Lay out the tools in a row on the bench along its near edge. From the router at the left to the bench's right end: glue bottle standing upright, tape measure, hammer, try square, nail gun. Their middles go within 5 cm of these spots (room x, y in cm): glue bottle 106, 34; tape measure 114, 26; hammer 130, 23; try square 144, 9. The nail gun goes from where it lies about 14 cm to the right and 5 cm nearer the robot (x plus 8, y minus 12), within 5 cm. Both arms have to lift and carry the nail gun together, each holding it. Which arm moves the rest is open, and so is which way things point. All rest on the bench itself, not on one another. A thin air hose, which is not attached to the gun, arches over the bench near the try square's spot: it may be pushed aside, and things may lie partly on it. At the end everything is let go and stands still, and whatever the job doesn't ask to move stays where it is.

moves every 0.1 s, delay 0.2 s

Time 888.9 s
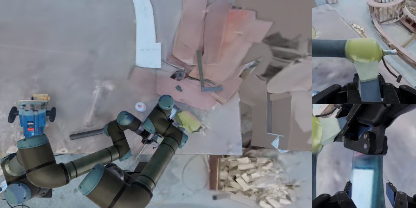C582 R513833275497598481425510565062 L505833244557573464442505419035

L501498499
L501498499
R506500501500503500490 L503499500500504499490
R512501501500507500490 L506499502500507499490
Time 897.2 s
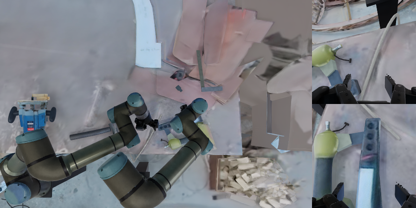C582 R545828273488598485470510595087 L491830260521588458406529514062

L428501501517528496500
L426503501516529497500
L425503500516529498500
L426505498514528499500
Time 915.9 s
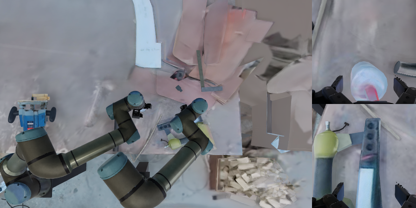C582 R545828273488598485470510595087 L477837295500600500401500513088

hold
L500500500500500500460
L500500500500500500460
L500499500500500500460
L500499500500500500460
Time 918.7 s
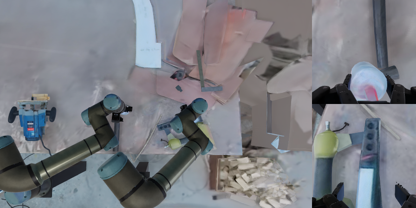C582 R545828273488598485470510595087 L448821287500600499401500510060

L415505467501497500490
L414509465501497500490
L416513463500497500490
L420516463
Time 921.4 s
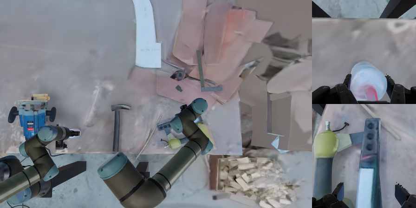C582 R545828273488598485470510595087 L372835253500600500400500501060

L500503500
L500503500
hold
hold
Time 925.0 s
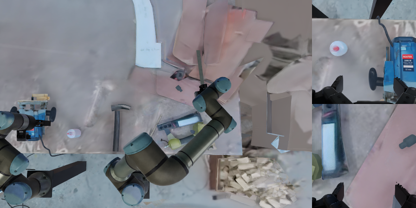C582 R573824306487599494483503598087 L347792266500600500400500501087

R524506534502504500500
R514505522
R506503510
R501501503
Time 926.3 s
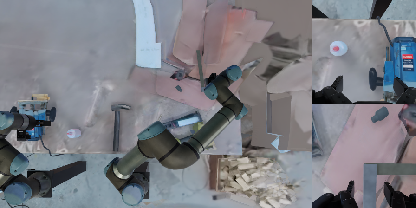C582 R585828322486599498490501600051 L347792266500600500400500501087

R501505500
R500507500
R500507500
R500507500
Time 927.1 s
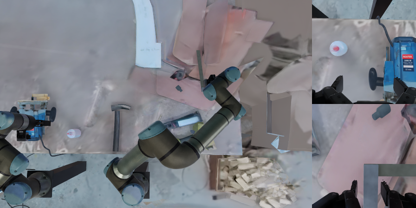C582 R585832322486599498491501600044 L347792266500600500400500501087

R500505500
R499504500
R499504500
R500504500
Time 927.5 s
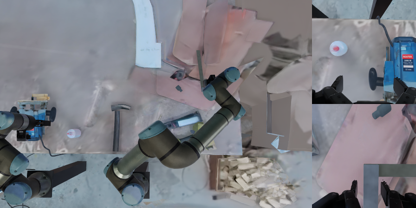C582 R585833322486599498491501600044 L347792266500600500400500501087

R500504500
R500504500
R500504500
R500504500
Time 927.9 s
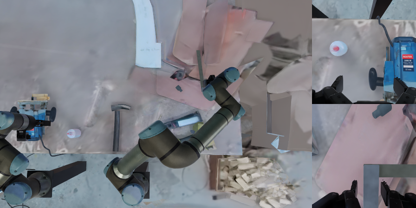C582 R585834322486599498491501600044 L347792266500600500400500501087

R499504499
R499504499
R500503500
hold
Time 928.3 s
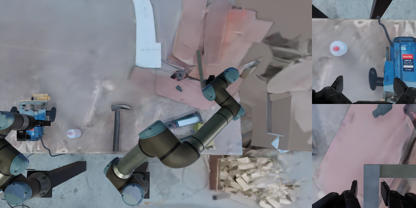C582 R585835322486599498491501600044 L347792266500600500400500501087

hold
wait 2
R500500500500500500460
R500500500500500500460
R500499500500500500460
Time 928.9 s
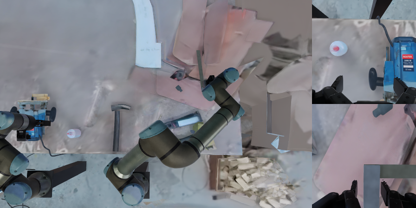C582 R585836322486599498491501600044 L347792266500600500400500501087

R500499500500500500472
R500499500500500500473
R500498500500500500473
R500484500
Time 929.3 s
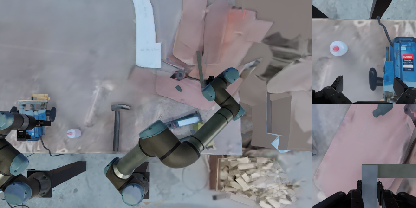C582 R585836322486599498491501600027 L347792266500600500400500501087

R500470500
R500458500
R500457500
R500472500
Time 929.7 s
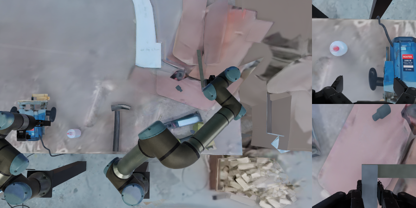C582 R585830322486599498491501600027 L347792266500600500400500501087

R501486501
hold
hold
hold
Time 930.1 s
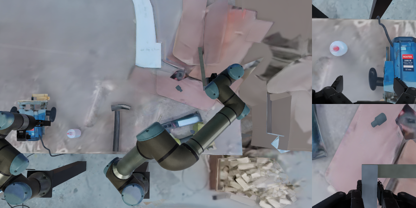C582 R585821322486599498491501600027 L347792266500600500400500501087

hold
R497500500
R491499500500502499490
R482498500499504499490
R472496501499507498490
R463496500499510499490
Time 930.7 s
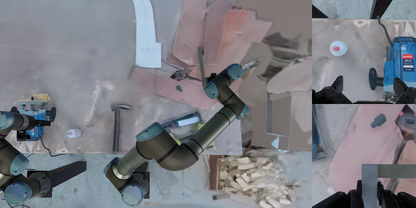C582 R583821322486599498492501600027 L347792266500600500400500501087

R454496499499512498490
R446495497498514498490
R439496494498515497490
R433497490498517497490
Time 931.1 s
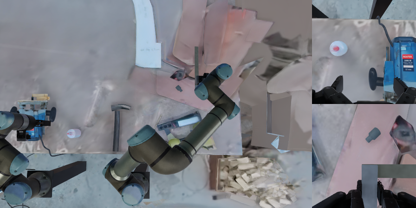C582 R569820322488599498504503600027 L347792266500600500400500501087

R428499485498518497490
R424500480498520497490
R422502474498521497490
R420504469499521497490
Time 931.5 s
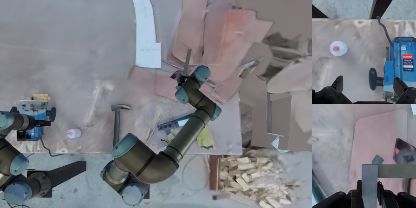C582 R545820318490600497526505597027 L347792266500600500400500501087

R420507464499521497490
R421509459499521497490
R424512454499522496490
R427514449499522497490
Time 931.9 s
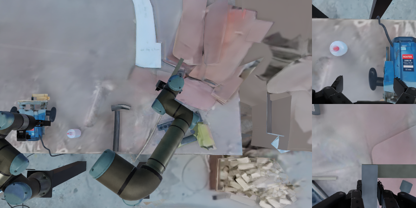C582 R516822306493600497550506586027 L347792266500600500400500501087

R431516446500521497490
R436517445500520498490
R441518445501519497490
R447519445500519497490
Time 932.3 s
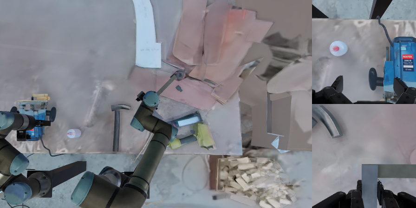C582 R490828288496600498572504570027 L347792266500600500400500501087

R453519447501517498490
R460519451501516498490
R467517455501514499490
R473515461500512499490
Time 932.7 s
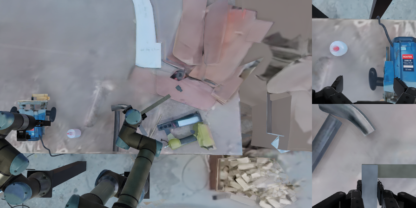C582 R471835269499600499586502552027 L347792266500600500400500501087

R479512468500509499490
R484510476501506499490
R491506485501504499490
R497503493
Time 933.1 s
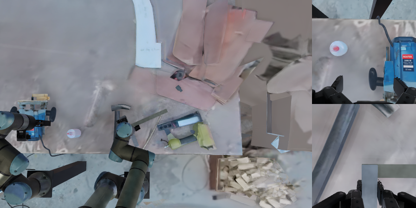C582 R462840255500600499592500539027 L347792266500600500400500501087

hold
hold
hold
hold
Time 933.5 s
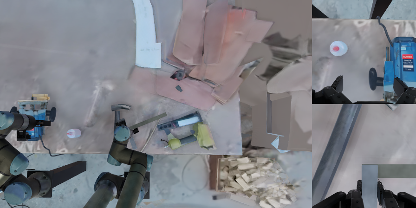C582 R460841252500600500593500537027 L347792266500600500400500501087

R500503500
R500506500
R500508500
R500507500
R500506500
R500506500
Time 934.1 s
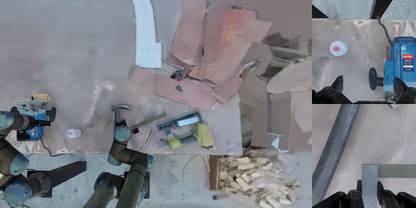C582 R460843252501600500593499537027 L347792266500600500400500501087

R500506499
R500505499
R500505499
R500504500
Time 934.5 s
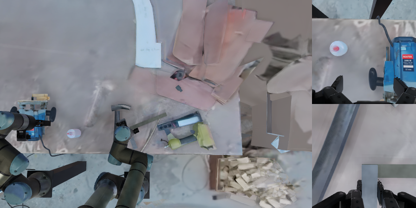C582 R460845252501600500593499537027 L347792266500600500400500501087

R500504500
R500503500
R499504500
R499503500
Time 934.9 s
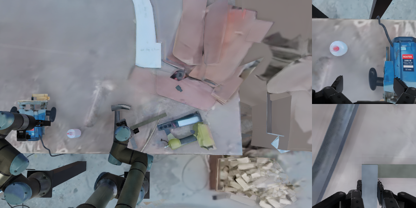C582 R460846252501600500593499537027 L347792266500600500400500501087

R500503500
R500503499
R500504499
R500504499
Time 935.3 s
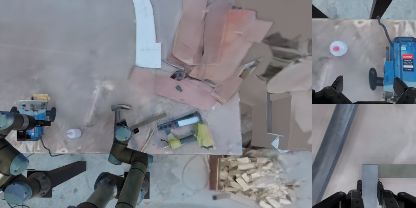C582 R460847253501600500593499537027 L347792266500600500400500501087

R500503500
R500503500
R500503500
R500502500
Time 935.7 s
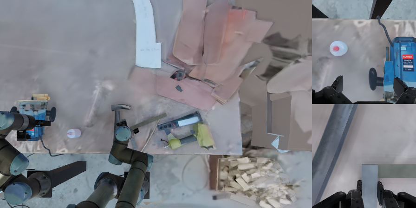C582 R460848252501600500593499537027 L347792266500600500400500501087

hold
hold
hold
R500500500500500500540
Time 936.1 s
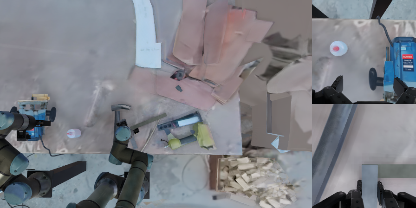C582 R460849252501600500593499537027 L347792266500600500400500501087

R499500500500500500540
R500499500500500500540
R500499500500500500540
R500485500500500500529
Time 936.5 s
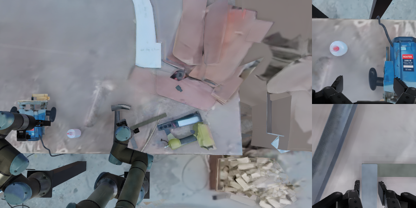C582 R460849252501600500593499537041 L347792266500600500400500501087

R500471500500500500516
R500473501
R500488500
hold
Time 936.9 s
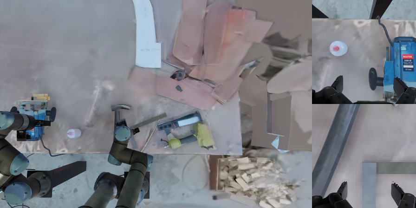C582 R460843252500600500593500537077 L347792266500600500400500501087

hold
R501499502
R504497509500497500500
R509493519500494500500
R514490529500490500500
R519487538500487500500
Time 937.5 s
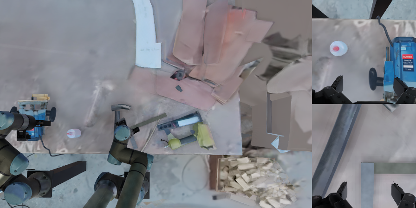C582 R461841254501600500592500538077 L347792266500600500400500501087

R524485546500484500500
R529484554500482500500
R533484559500480500500
R538485563500478500500
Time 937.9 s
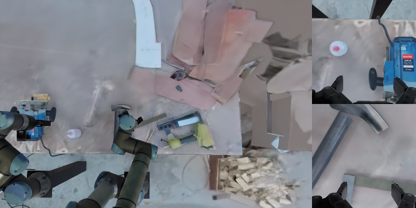C582 R468836268501600500585499553077 L347792266500600500400500501087

R542486566500477500500
R546488568500476500500
R548491568499475500500
R551494567499474500500
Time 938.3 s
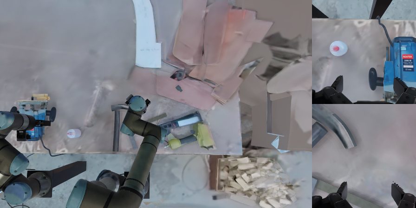C582 R482830291501600501567499574077 L347792266500600500400500501087

R552497566500474500500
R553500563500474500500
R553503559500475500500
R552505553499476500500
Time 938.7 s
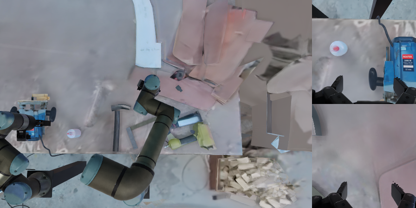C582 R500828316501600500540499592077 L347792266500600500400500501087

R550508548500477500500
R547509543500478500500
R544510537500480500500
R539510532499482500500
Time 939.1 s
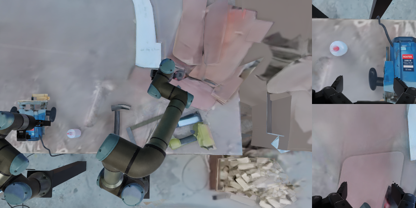C582 R519830335501600500511499599077 L347792266500600500400500501087

R533510526499485500500
R527509520500488500500
R520507514500491501500
R512505508500495501500
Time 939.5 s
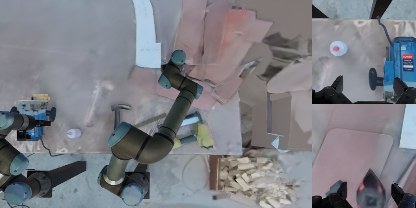C582 R532833346501600500489500599077 L347792266500600500400500501087

R505503504
hold
hold
hold
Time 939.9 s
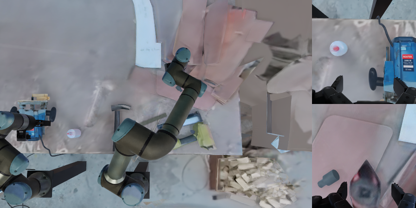C582 R536834349500600500483500599077 L347792266500600500400500501087

hold
R501504498500502500500
R502507497500504500500
R503509495500505500500
R502510497500503500500
R501511498
R500512500
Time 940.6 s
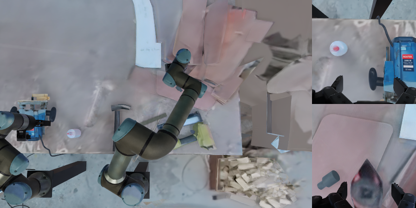C582 R537836348500600500487500599077 L347792266500600500400500501087

R499511499
R499511499
R499509499
R500509500
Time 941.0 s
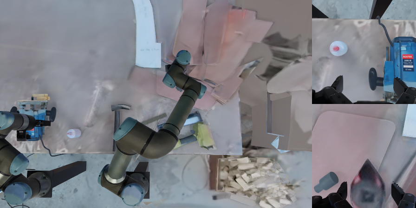C582 R537840348500600500488500599077 L347792266500600500400500501087

R500508499
R499507499
R499506499
R499506500
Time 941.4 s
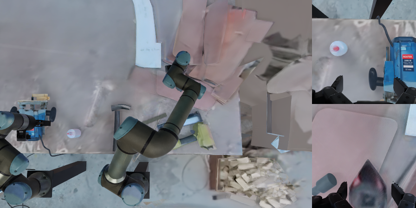C582 R538843348500600500488500599077 L347792266500600500400500501087

R499506500
R499505499
R499504499
R499504499
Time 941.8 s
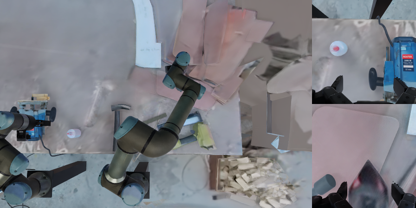C582 R538844348500600500488500599077 L347792266500600500400500501087

R499504500
R499504500
R499504500
R499504500
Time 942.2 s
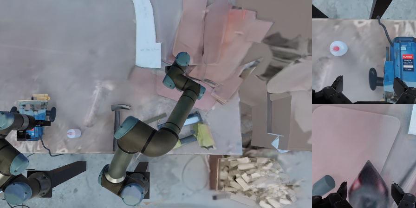C582 R538846348500600500488500599077 L347792266500600500400500501087

R499504499
R499504499
R499504499
R500504500
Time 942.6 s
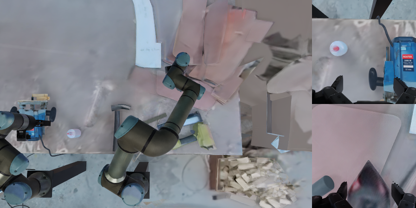C582 R538847348500600500488500599077 L347792266500600500400500501087

R499504500
R499503500
hold
hold
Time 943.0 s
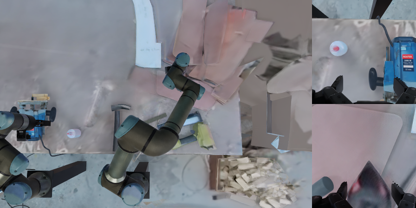C582 R538848348500600500488500599077 L347792266500600500400500501087

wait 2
R500500499500500500460
R500500499500500500460
R500499500500500500460
R500498500500500500460
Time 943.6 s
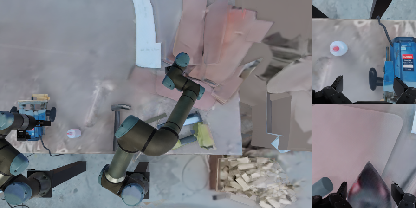C582 R537848348500600500488500599069 L347792266500600500400500501087

R500498500500500500460
R501497500500500500460
R501478501500500500460
R501458501
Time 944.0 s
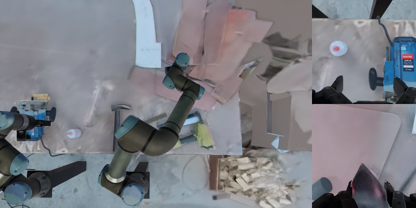C582 R537848348500600500488500599055 L347792266500600500400500501087

R501443501
R500443500
R500444500
R501443501
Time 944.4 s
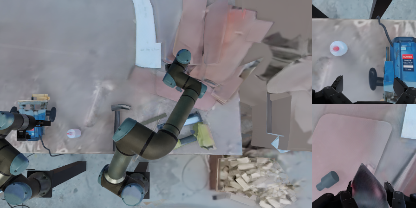C582 R537835348500600500488500599055 L347792266500600500400500501087

R501463501
R501483501
hold
hold
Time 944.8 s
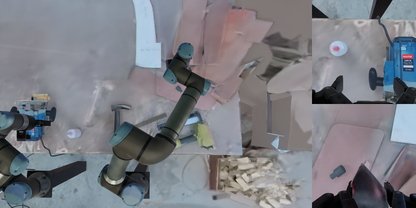C582 R537818348500600500488500599054 L347792266500600500400500501087

hold
R493500500
R471501501
R440501500
R407502496
R382504488
R362506475500499500490
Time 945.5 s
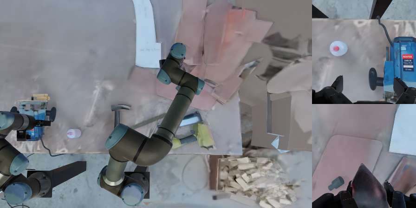C582 R524819348500600500488500599054 L347792266500600500400500501087

R349508459
R400505468
R400508456501499500490
R393511439
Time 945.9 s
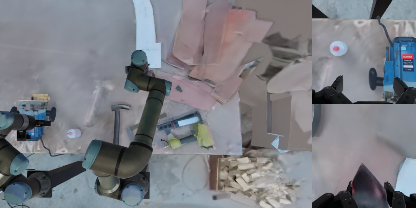C582 R477822338500600500487500599054 L347792266500600500400500501087

R402510442500498500460
R412510433500499500460
R413513418500499500464
R500500500500500500481
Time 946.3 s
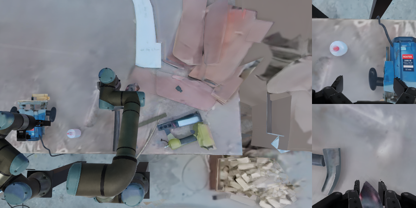C582 R443825319500600500486500599027 L347792266500600500400500501087

R500500500
R518499518
R461509461
R500498502
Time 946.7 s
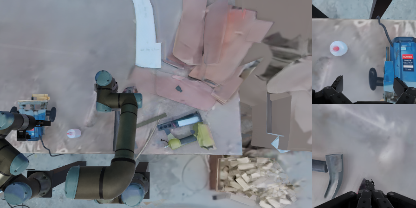C582 R435826312500600501486499599000 L347792266500600500400500501087

hold
hold
hold
R505502503500499500540
R511503506500498500540
